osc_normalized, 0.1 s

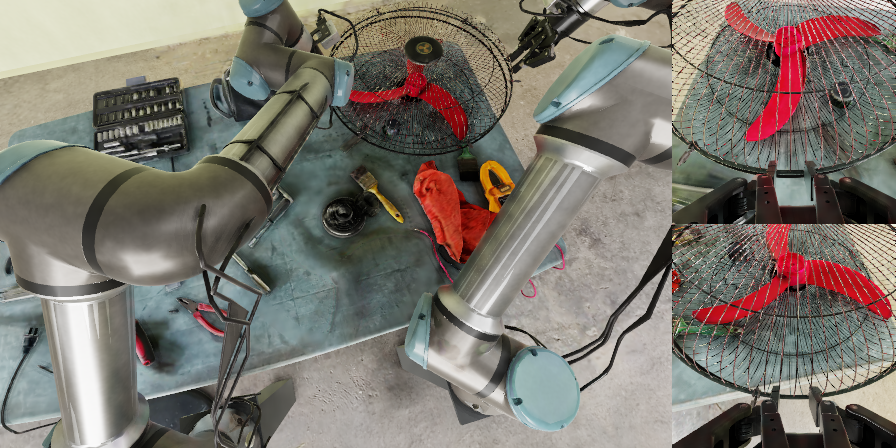R 705 -640 111, 8 39 -92, 97 -22 -1, 35. L 740 -134 104, 4 -42 -91, -100 -10 0, 33. Camera 148 4 757, 33 -8 -94, -25 -97 0

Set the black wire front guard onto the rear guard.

[0.000, 0.000, 0.000, 0.000, 0.000, 0.000, 1.00, 0.000, 0.000, 0.000, 0.000, 0.000, 0.000, 0.99]
